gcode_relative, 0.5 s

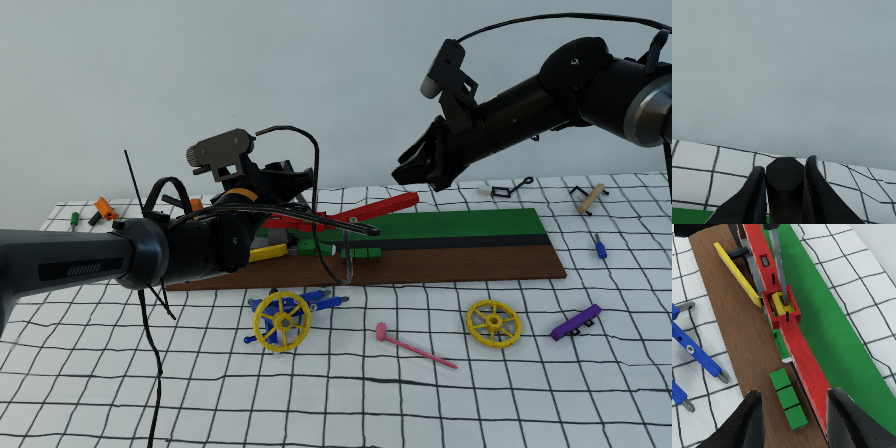R 438 -47 210, 28 71 -65, 93 -37 0, 26. L 479 123 184, 94 -20 -29, -10 -93 34, 14. Camera -9 26 550, 72 3 -70, 0 -100 -5

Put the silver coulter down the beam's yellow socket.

T1 G91 G1 X0.0 Y0.0 Z0.0 A0.0 B0.0 C0.0 S26.8
T2 G91 G1 X-2.2 Y2.2 Z0.2 A0.2 B1.1 C-0.8 S0.0
